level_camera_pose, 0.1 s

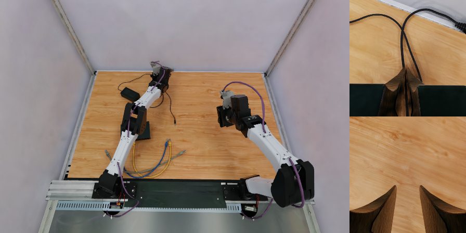R 236 825 473, -23 72 65, 94 0 34, 35. L -115 944 820, -31 48 82, 93 -1 36, 2. Camera 963, 0 86 51, 100 0 0
R559706368477572565594500534035 L471736455469548582593499536002

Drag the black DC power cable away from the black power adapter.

R559706368477572565594500533034 L470738454468551580593501537000
